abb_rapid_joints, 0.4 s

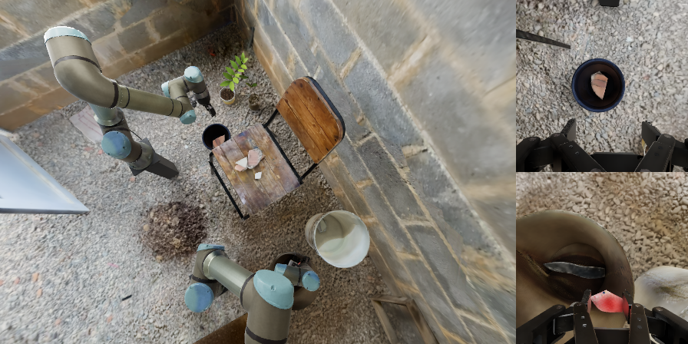R joints 47 -53 129 -168 -90 17, 423 -606 307, 2 -2 -100, 86 50 1, 44. L joints 81 -70 127 -146 -95 -13, 464 429 419, -3 -7 -100, -9 99 -7, 86. Camera 387 -241 1620, 10 16 -98, 84 -54 -1
T_ROB_R: MoveAbsJ [46.6,-52.8,128.6,-168.2,-90.4,16.8], vmax, fine, tool0;
T_ROB_R: g_MoveTo 44.3;
T_ROB_L: MoveAbsJ [81.3,-70.5,126.9,-145.9,-95.0,-13.0], vmax, fine, tool0;
T_ROB_L: g_MoveTo 86.1;

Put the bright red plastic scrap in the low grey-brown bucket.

T_ROB_R: MoveAbsJ [37.5,-27.2,121.8,-187.9,-89.7,17.2], vmax, fine, tool0;
T_ROB_R: g_MoveTo 4.8;
T_ROB_L: g_MoveTo 86.6;
